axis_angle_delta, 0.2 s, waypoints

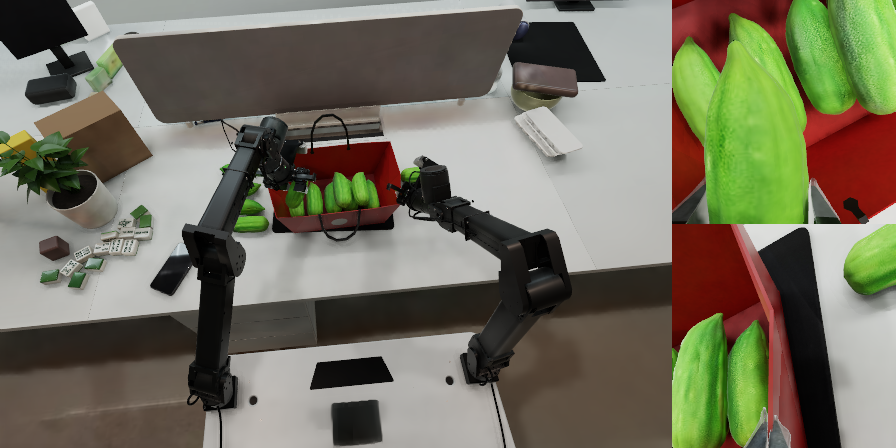R 457 -186 110, 71 28 -65, -15 -84 -53, 3. L 472 100 146, 14 -31 -94, -38 -89 24, 46. Camera -99 29 918, 50 -3 -86, -9 -100 -2

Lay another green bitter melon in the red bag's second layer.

right position: 0.0 0.0 0.0; rotation: 0.96 0.25 -0.13 0.6; gripper: 0.0
left position: 1.9 -3.8 -2.9; rotation: -0.21 0.12 0.97 16.7; gripper: 0.0
